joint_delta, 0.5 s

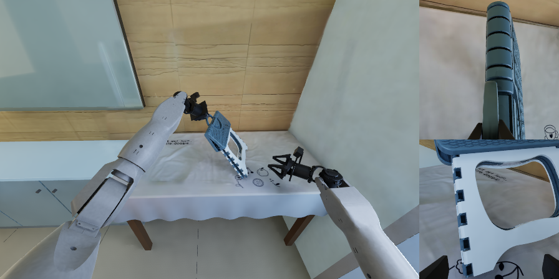R joints -9 -31 -1 98 -26 -21 51, 642 -244 153, 60 79 -10, 80 -61 1, 65. L joints 64 22 -40 -66 107 53 -36, 868 65 288, 60 -54 -59, -19 -82 54, 10. Torso joints -448. Base. Camera 151 60 606, 83 -1 -55, -1 -100 0

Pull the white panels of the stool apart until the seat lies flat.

R437485551433497523583501 L600467375461516484369490
